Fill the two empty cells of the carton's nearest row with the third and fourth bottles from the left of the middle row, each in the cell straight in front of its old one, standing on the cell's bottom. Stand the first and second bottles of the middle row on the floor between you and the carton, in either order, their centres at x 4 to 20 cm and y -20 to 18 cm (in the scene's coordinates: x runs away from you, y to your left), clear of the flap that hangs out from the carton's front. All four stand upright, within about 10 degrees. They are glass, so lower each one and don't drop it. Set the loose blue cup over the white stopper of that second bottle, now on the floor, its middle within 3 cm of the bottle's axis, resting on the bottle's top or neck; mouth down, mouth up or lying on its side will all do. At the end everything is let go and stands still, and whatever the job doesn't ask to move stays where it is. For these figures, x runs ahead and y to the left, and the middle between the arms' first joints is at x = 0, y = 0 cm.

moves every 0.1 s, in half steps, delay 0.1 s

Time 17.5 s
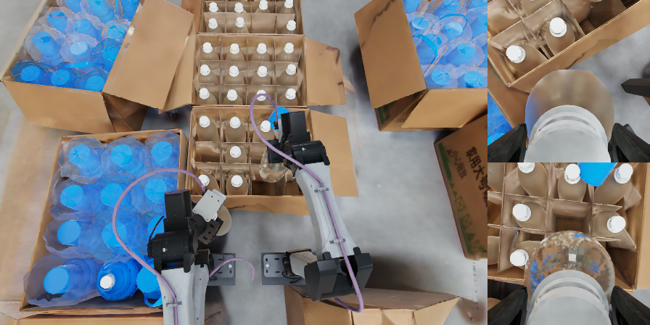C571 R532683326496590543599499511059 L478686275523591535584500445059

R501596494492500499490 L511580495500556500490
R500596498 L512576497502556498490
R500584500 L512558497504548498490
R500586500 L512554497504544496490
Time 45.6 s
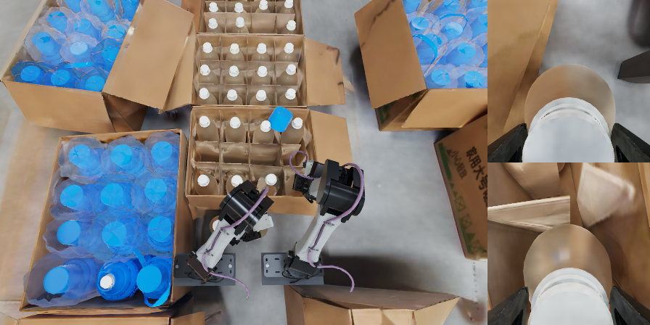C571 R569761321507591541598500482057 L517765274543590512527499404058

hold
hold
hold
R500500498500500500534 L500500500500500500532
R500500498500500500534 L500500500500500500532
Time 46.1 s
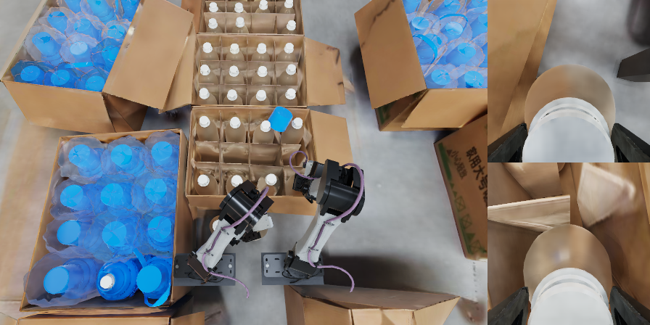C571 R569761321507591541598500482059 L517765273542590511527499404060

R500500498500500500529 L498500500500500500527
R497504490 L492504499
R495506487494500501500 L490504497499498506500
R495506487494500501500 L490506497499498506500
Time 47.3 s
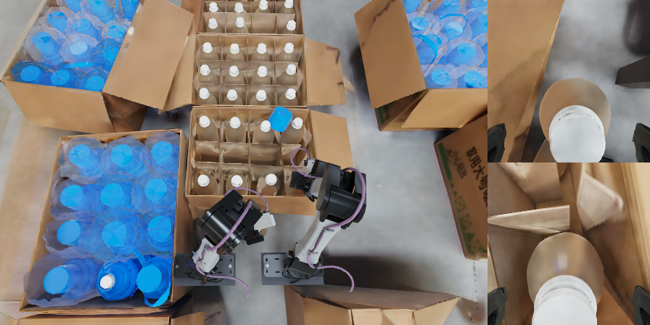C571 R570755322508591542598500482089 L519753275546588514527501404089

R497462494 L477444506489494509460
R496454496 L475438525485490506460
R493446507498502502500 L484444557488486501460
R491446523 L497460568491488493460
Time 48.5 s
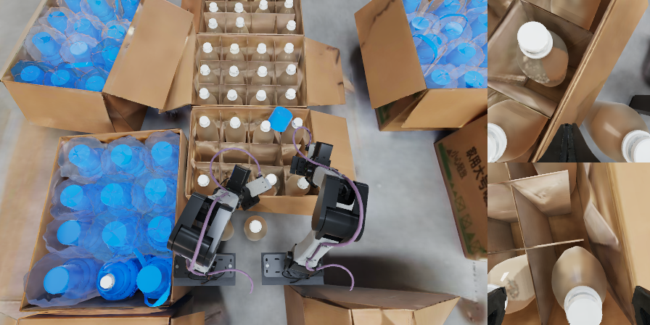C571 R566738332505591542598503482089 L516739302549585518545493411000

R476498556499506510500 L513498588498486482500
R477506542497506510500 L513494570500490486500
R476510540497506512500 L514490572500490484500
R477512542497506512500 L516492576498488484500
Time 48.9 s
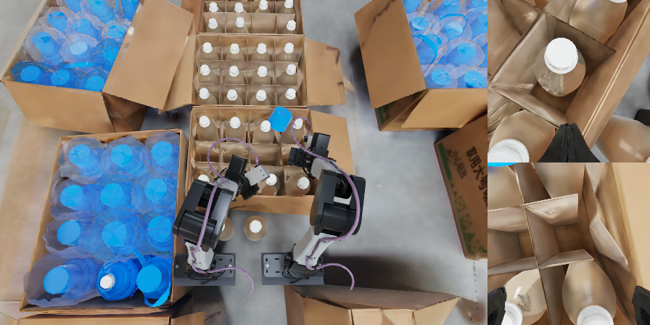C571 R564736340504590543598505481089 L516740313552583521550490414000

R474510558498506514500 L512496590496484481500
R477508546499504512500 L509498567496486485500
R475508546499504512500 L509496563496488485500
R475510546497506512500 L513498570496486483500
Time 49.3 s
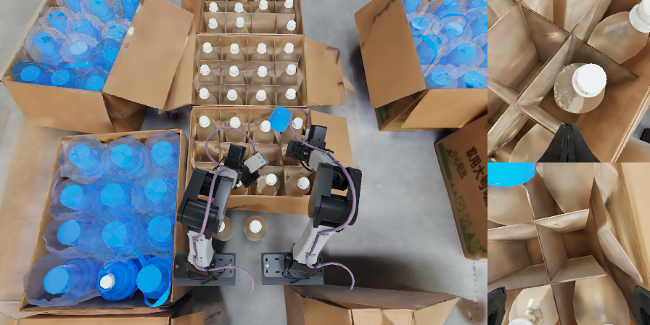C571 R562736347501590544597509479089 L517739325555580525556488418000

R472512557497506512500 L512498590496484481500
R473510543499504510500 L509498567496486485500
R473510541497504512500 L509498567496486485500
R475512542497506512500 L511498570496486483500
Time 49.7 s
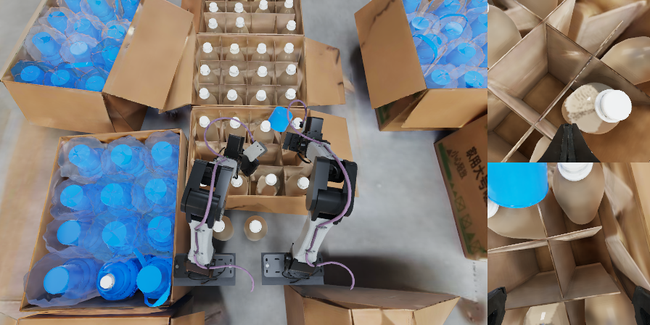C571 R559736355499590544597512478089 L518739336557577529561484422000

R474514558497506514500 L511502588494484481500
R475514544499504512500 L505502565494488485500
R473514541497504512500 L505500565494488485500
R471514541497504512500 L507502567494486483500
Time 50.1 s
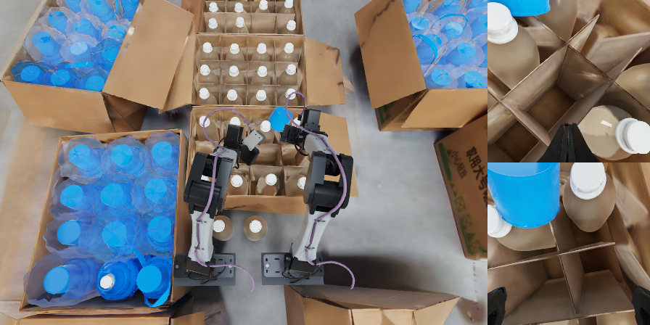C571 R557735362496589545596516476089 L518739348559574533565480427000

R470514555497504512500 L509504585494484483500
R473512543497504512500 L507504563494486485500
R476514536497504512500 L507502563494486485500
R476518532495504512500 L507502567492486483500
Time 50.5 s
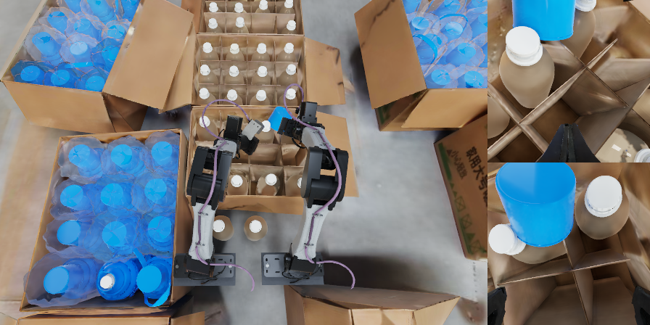C571 R554735370494589546595519475089 L519740360560571537569476432000

R478518536495504510500 L508506579494484483500
R477518530497502510500 L503506565494488485500
R477516524497502508500 L503508549493488487500
R480518520495502508500 L505506543493490489500
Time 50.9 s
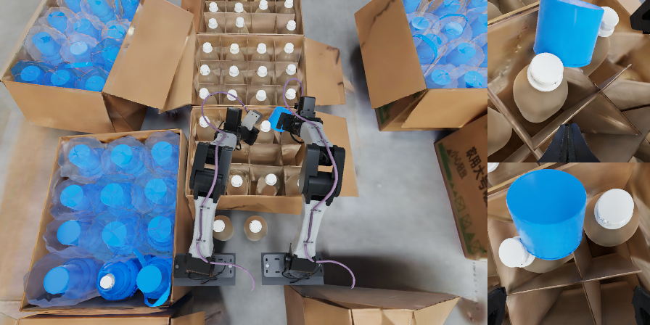C571 R552735375492589546594522474089 L519740371562567541572472437000

R484518522497502508500 L506506541493492489500
R484518518497502508500 L504508537493492489500
R485518512495502508500 L503508528495494491500
R485518512495502506500 L501510524495494491500
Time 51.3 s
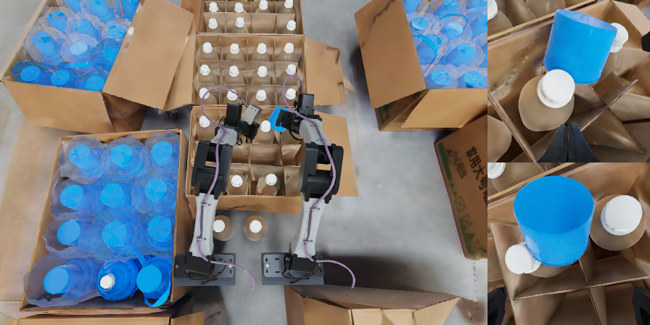C571 R551735378491588546593524473089 L519739377562566543574469440000

R485518510497502506500 L504508517495496493500
R485518510 L504508517497498494500
R487518513497500506500 L504506519497498494500
R486518517 L504506523497498494500
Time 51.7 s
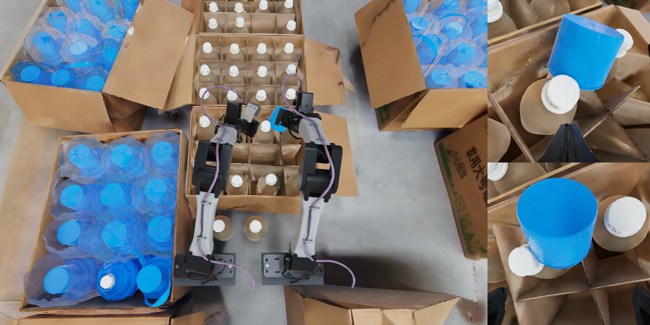C571 R550735379490588546593524473089 L520740380562565543575467442000

R486518517 L502508520497496494500
R487518511 L501508512497498494500
R487518505 L501508506
R488518503 L503508506
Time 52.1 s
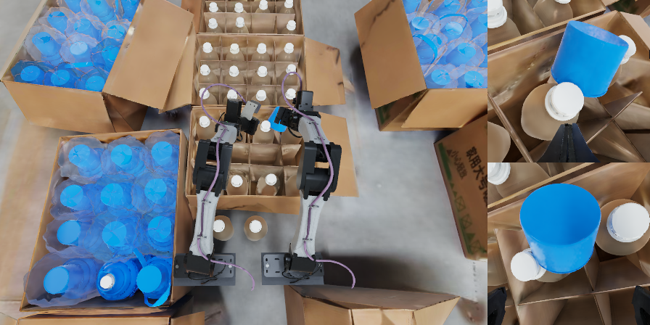C571 R550735381490588546593525473089 L520740382562565544575466443000

R487518505 L503506506
R490516503 L503506506
R494510503 L502506504
L502504502
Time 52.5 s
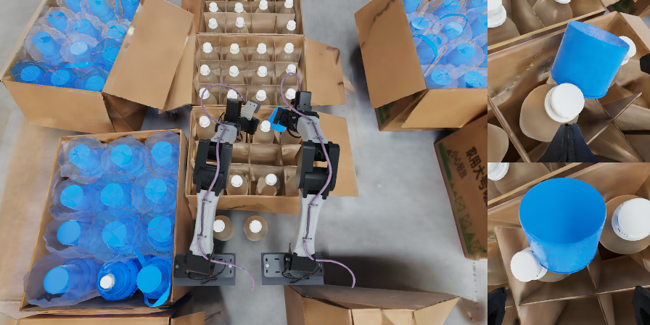C571 R549737381489589544593526473089 L520740382563564543575465444000

R502496502
R502496502
hold
hold
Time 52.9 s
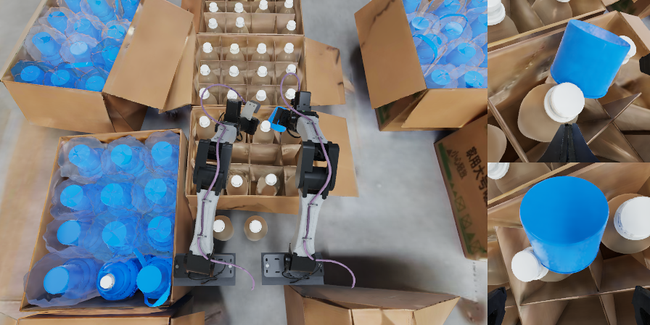C571 R548737381488589544593526473089 L520741382564564543574463444000

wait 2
R501502506 L508504505
R501506512 L515508508
R501518526500502500500 L538520518
R498532534 L556532524
R496546534 L564548523
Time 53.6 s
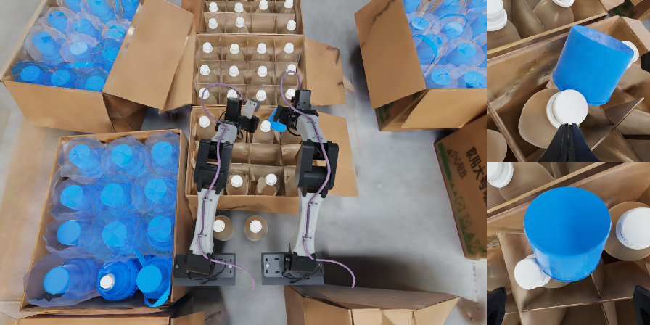C571 R549737385488588546592527473089 L521742386564563544574463444000

R495548526 L559556512
R494540515 L538548506495496506500
R495534513 L514542503497494506500
R495530513 L502532504499494506500
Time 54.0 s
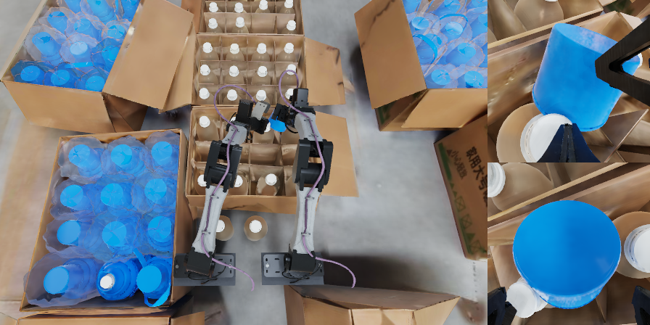C571 R548744390488588546592527472089 L532750387566563542573463442000

R495528513 L495524508502494504500
R495530508 L495522508504496504500
R494528503 L495520506504496502500
R496526502 L494522503
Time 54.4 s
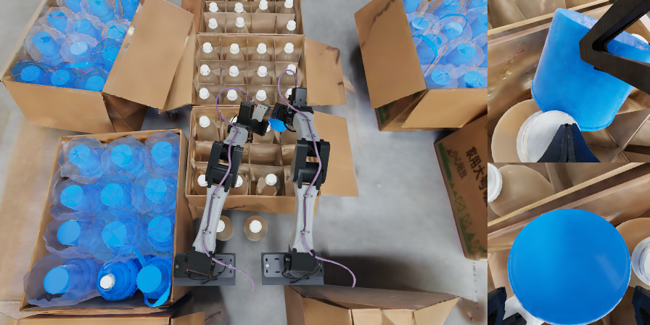C571 R548747393488588546592527472089 L532753387565563542573463443000

R496522502 L494526499
R498520502 L492530495
R498520502 L489536491497496506500
R498520502 L489538489497496506500
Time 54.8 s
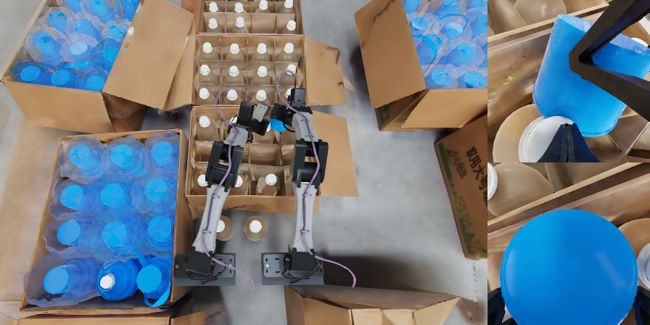C571 R547749394488588546592527472089 L532753388565562543573463442000

R498518500 L489538487495496506500
R498514498 L489538487495496506500
R498510496 L489538487495496506500
R498508496 L488538485493496505500
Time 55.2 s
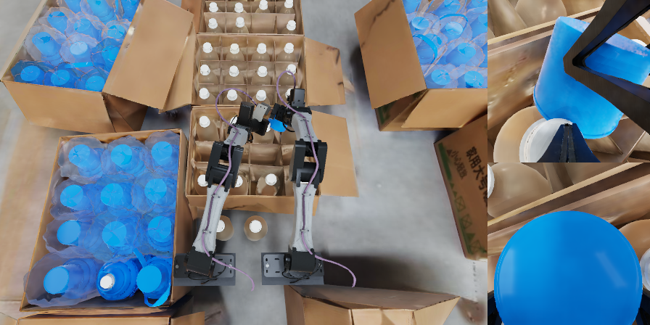C571 R547751394488588545592527472089 L532753388566561544573464442000

R498508496 L488538485493496505500
R498508496 L488536485493496507500
R498508496 L488536485491496507500
R498508496 L490534483489498507500
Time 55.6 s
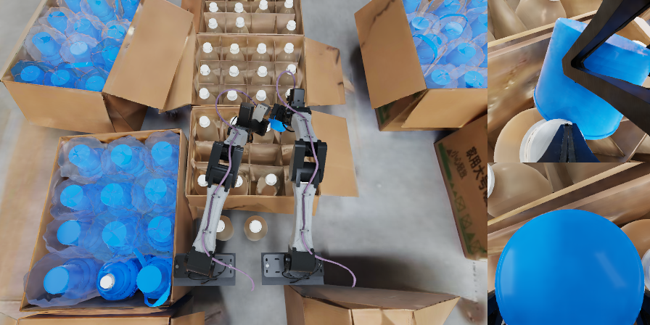C571 R547751394488588545592527472089 L532753389566560546573465441000

R500508496 L490534483487498507500
R498508496 L490534483489498507500
R498506498 L490532485489498505500
R500504498 L490530485489498505500
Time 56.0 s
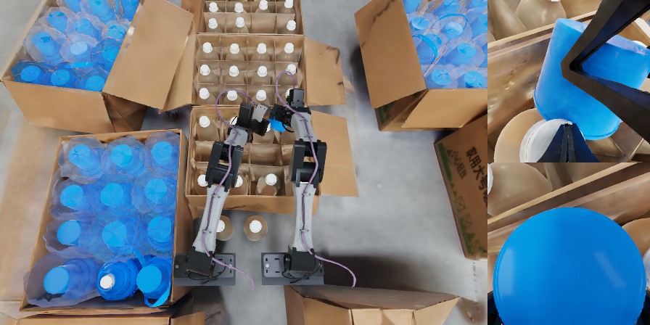C571 R547751394488589545592527472089 L532753389566559546573465441000

L492530485489498505500
L492530485489498505500
L492530485489498505500
L492530485489498505500
L492530485489498505500
L492530485489498505500
L492530485489498505500
L490530485489498505500
L492530485489498505500
R502498500502502500460 L492530485489498505500
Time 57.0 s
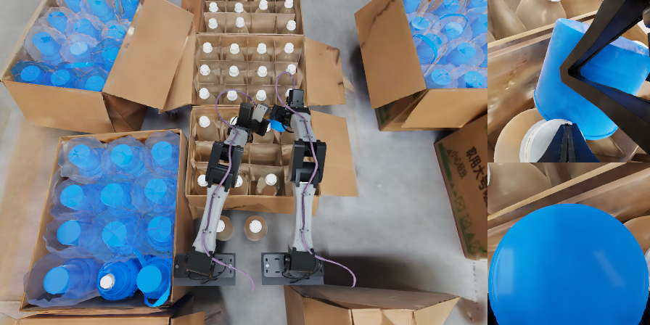C571 R547752393488589544592526472089 L532753389566559546573465441000

R502498500500502500460 L492530485489498505500
R502498500500502500460 L490530485489498505500
R500498500502500500460 L492530485489498505500
R500498500502500500460 L492530485489498505500
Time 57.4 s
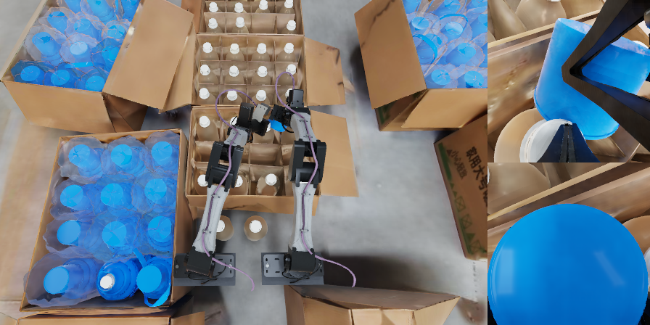C571 R547752393488589544592526472087 L532753389566559546573465441000

R506492503 L492530485489498505500
R510488505 L492530485489498505500
R515480510 L492530485489498505500
R519472514 L492530485489498505500
R522466516 L492530485489498505500
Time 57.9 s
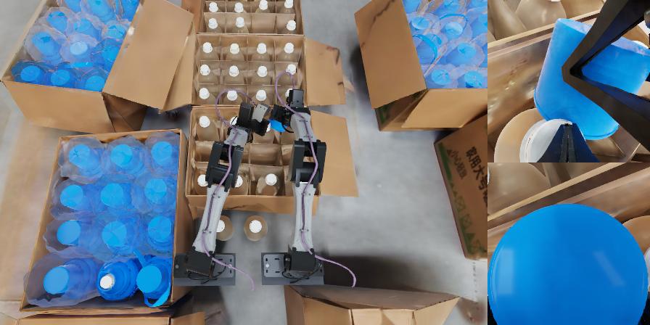C571 R547752393488589544592526472087 L532753389566559546573465441000

R526462517 L492530485489498505500
R526462517 L492530485489498505500
R526462517 L492530485489498505500
R524462517506502501490 L492530485489498505500
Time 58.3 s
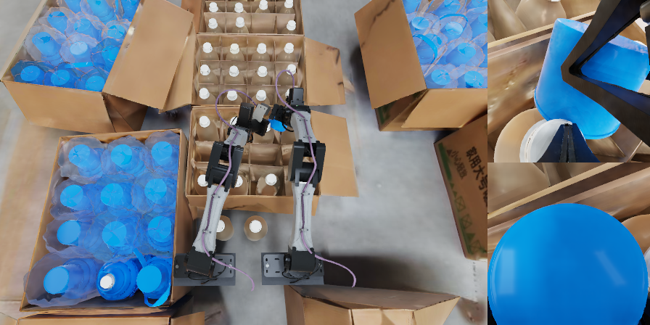C571 R547752394488590542592525472087 L532753389566559546573465441000

R524462517508502501490 L490530485489498505500
R524464517508502501490 L490530485489498505500
R524464517508502501490 L490530485489498505500
R524464519508502499490 L492530485489498505500
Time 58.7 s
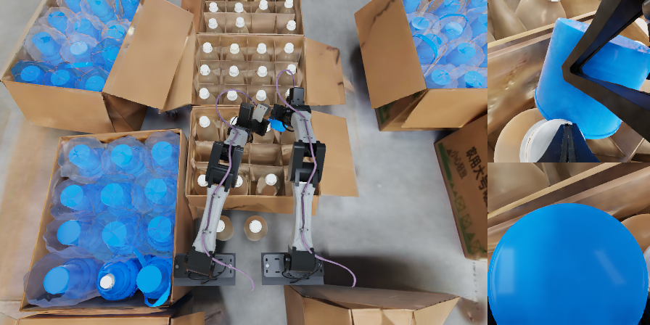C571 R547752393488590541592526471087 L533753389566559546572465441000

R520466518508502499490 L490530485489498505500
R518468520510502499490 L487530487489496505500
R514470524510500497490 L483530488489496507500
R497488510 L492530485489498505500
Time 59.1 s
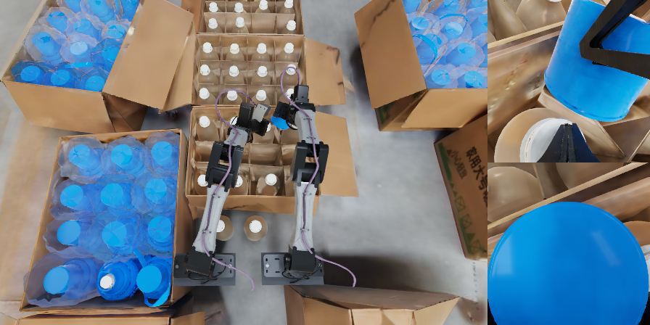C571 R552748395488589544591527470087 L532753389566559546573465441000

R474500497 L494530483489498505500
R471512489496494500490 L494530483489498505500
R475516487494496499490 L494530483489498505500
R485514488 L494530483489498505500
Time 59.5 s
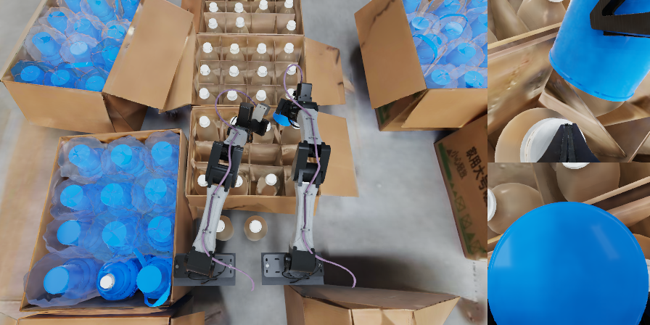C571 R552746397488588546592527471087 L532753389566559546573465441000

R494502495 L494530483489498505500
L494530483489498505500
R502500496 L494530483489498505500
R500500496 L494530483489498505500
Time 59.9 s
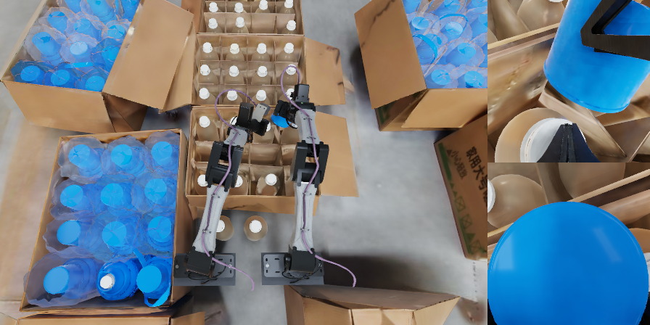C571 R551747396488589545592527471087 L532753389566559546573465441000

L494530483489498505500
L494530483489498505500
L494530483489498505500
L494530483489498505500
L494530483489498505500
L494530483489498505500
L494530483489498505500
L494530483489498505500
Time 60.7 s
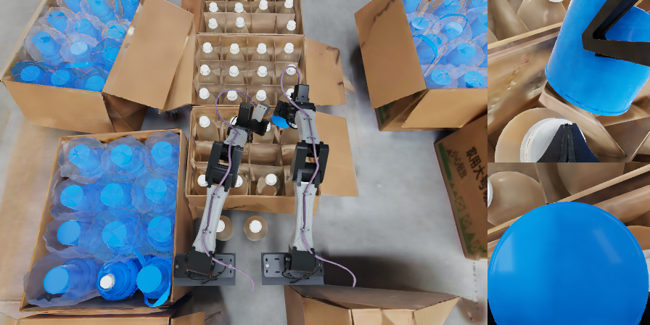C571 R551748396488589544592526471087 L532753389566559546573465441000

L494530483489498505500
L494530483489498505500
L494530483489498505500
R500490500500500500506 L495520487489498505506
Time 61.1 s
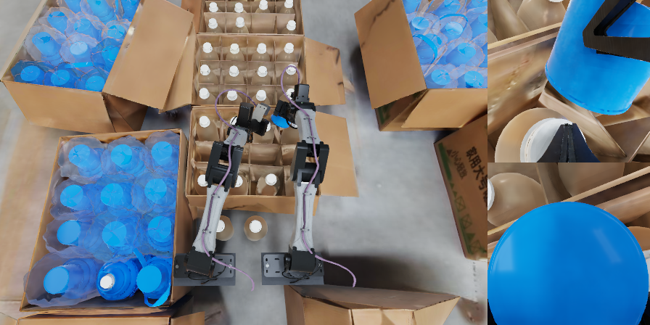C571 R551747396488589544592527471087 L532753389566559546573465441000

R500480500 L497510490489498505500
R500456498 L499488492489498505500
R500434498 L499468494489498505500
R499404488504498500500 L499434494491498505500
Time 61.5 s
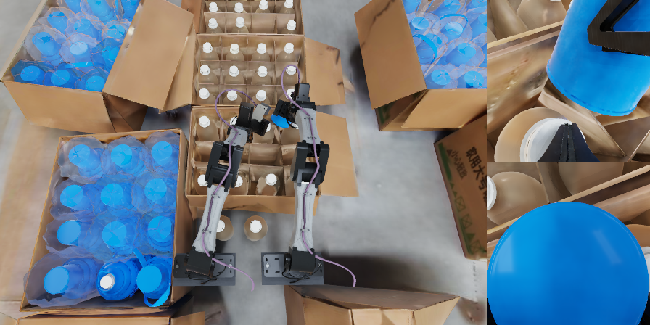C571 R551745395488589543592526471087 L532753389566560545573465441000

R498384478504494500500 L498402496494498503500
R491402453506484499500 L491382487498502504540
R485428438510474499500 L490364481506506501540
R481468436510470499500 L492358485512508499540
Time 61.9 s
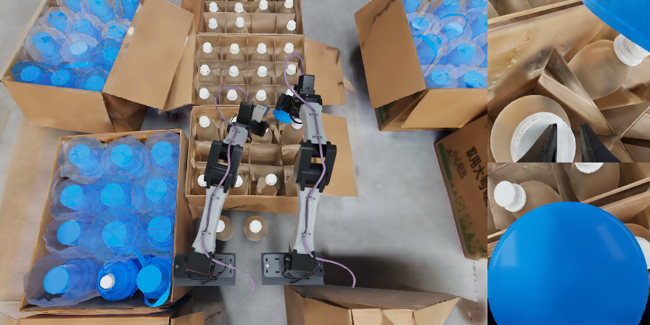C571 R550727390488589545593526474087 L529751383561569540577463447027

R482492448514468500500 L484364480520512498540
R486502460518466500500 L481356486531516495540
R492502479518474500500 L493354507535514492523
R498494504516482500500 L510352539541512488508
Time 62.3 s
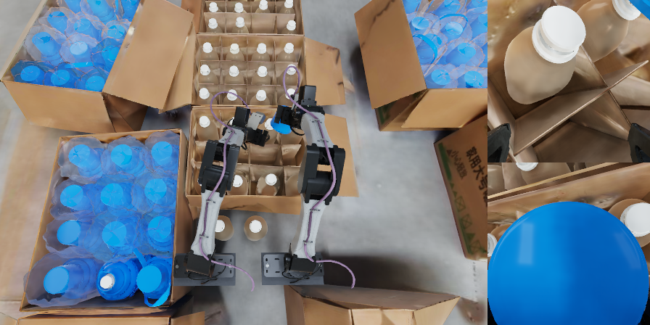C571 R547726376482589543596526487087 L522751370556577531578463450085

R501486524516490502500 L526358559542512484500
R500488522512492501500 L530368558540510484500
R500492516510496503500 L530370556540510484500
R502494514508496503500 L530370556538510484500
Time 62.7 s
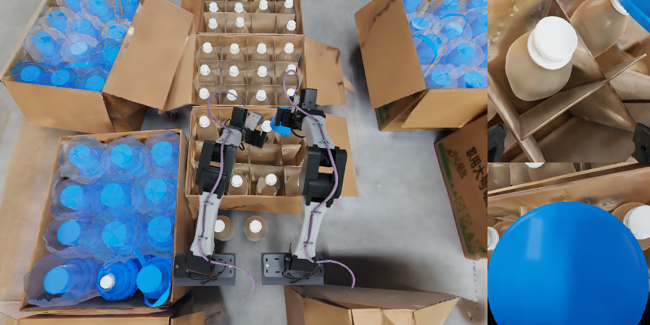C571 R546726376480587545596526493087 L521748370556577531578464449089

R497496490510488501500 L515370528538512488500
R498500484506488501500 L510390521531510489500
R490502461506482499500 L489418487523510494500
R485500452510476499500 L472450465516510500500
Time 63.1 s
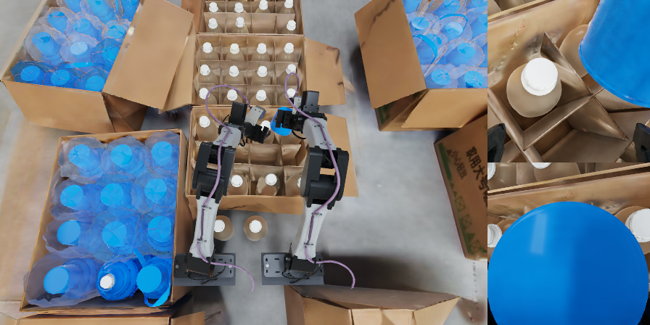C571 R546725375478585548596526498087 L522735372560571538575468441089

R481502438512470499500 L457470437510512505500
R486500458510476499500 L468470460510510503500
R488498462512476499500 L471458467514510503500
R484500458514474500500 L470456461514512503500
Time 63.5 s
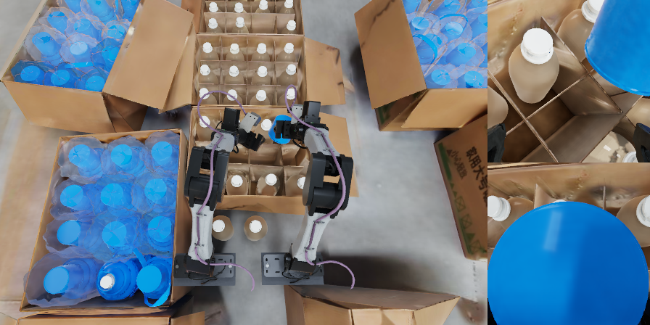C571 R544725366472583548596526510087 L516733363559572536573471439089

R481504438512470499500 L462460440512512505500
R485504456510476499500 L472464461512510503500
R484502458510474499500 L470466459510510505500
R483502454512472499500 L469468450510512505500
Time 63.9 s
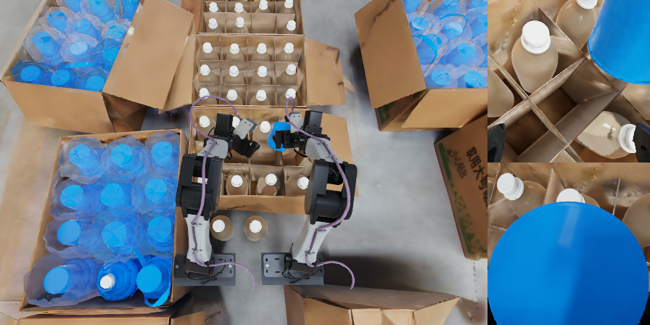C571 R543725358467581548594524523087 L510730354558573536572475435089

R479506433510468499500 L459470431505514507500
R483506450508476501500 L469472452506510505500
R483506454510474501500 L471472455508510505500
R481506450510472501500 L470476444506512505500
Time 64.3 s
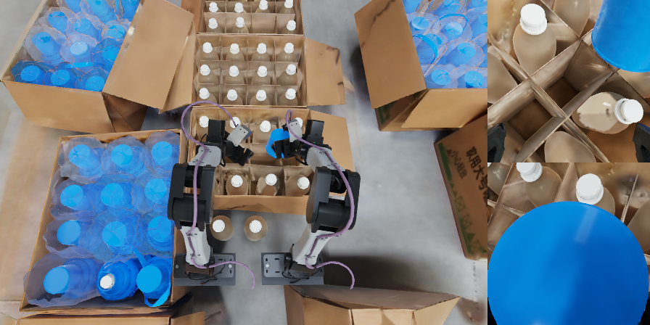C571 R541725349462579548591522536087 L504726346556575535570479431089

R479510431510468499500 L462478425503514506500
R482508448506474501500 L469478448504510504500
R480506447508474501500 L471478449504510504500
R480508446508472501500 L470480440504512504500
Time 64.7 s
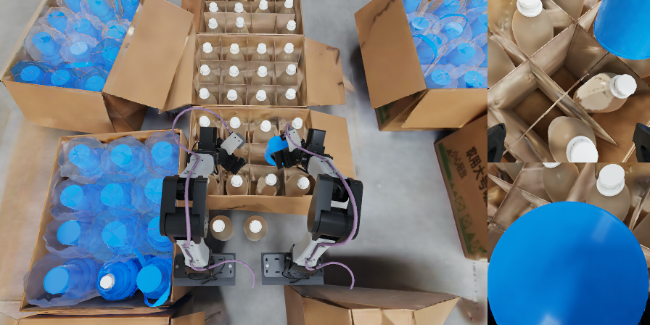C571 R539725341457577547586519548087 L498724337555577533568483428089

R476512425508468501500 L462482421501514506500
R480512444504474502500 L470482442502510504500
R480510444506472503500 L472482443502512504500
R478510439506470503500 L471484436502514504500
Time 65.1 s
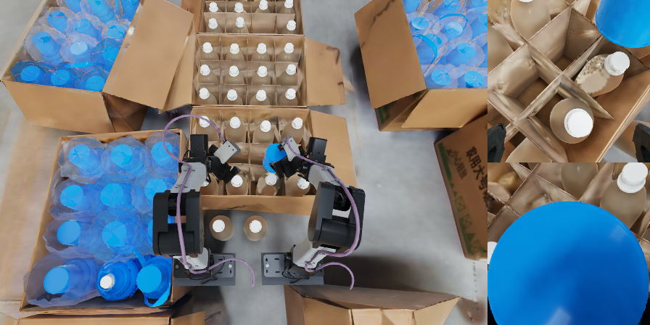C571 R537725333452575545579515560087 L491721328553579532565487425089

R474514421506468503500 L462484419499514506500
R477512437502474504500 L472486439500510504500
R477512435502474504500 L477486437500512504500
R475512431502472504500 L473488431500514504500
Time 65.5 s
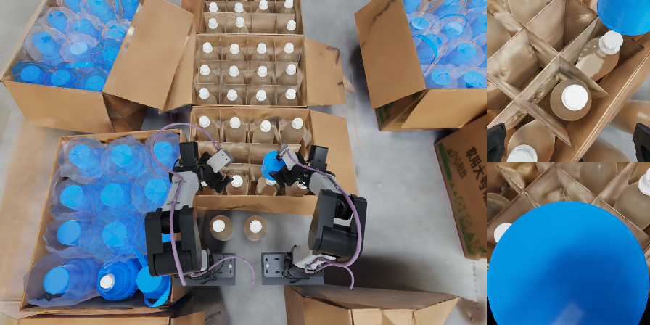C571 R535725325447573543571509570087 L485719319551580531563491423089

R473516413502468504500 L463486416499514506500
R475514429498474504500 L473488437500510502500
R475514429497472506500 L477488435498512504500
R474512425499470506500 L477490429496514504500
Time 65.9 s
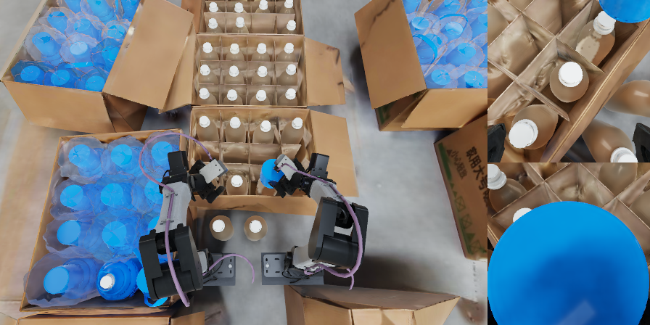C571 R534725317444572540561504579087 L479716309548582531560495420089

R473514415497470506500 L473488419496514504500
R474514423495474506500 L477490431496512502500
R475512433493478507500 L485494438496512502500
R476512439493480507500 L492498445494512501500
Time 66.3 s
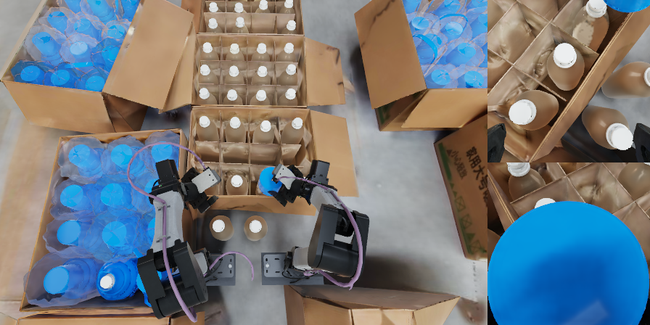C571 R532725310440571536551499586087 L473714301546583530557498418089

R476512439491482507500 L489496449496510502500
R478512441491484509500 L493496453496508500500
R480512447489488509500 L494498459494506499500
R481512452489490509500 L498500464494506499500
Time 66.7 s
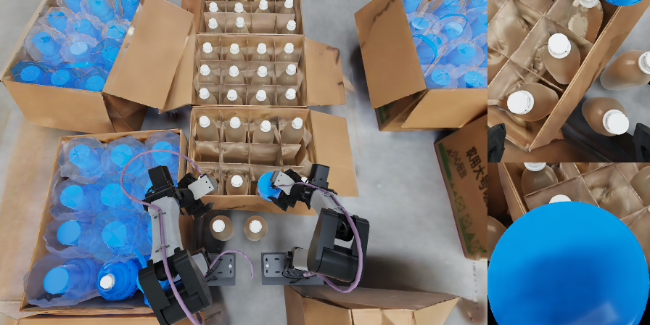C571 R531726305438571534544495590087 L470713296546584529554500416089

R480510458487492511500 L501500472494504499500
R480508458487494511500 L501500472494504499500
R482508458487494511500 L499500472494502499500
R481510456487494511500 L495502469492502499500
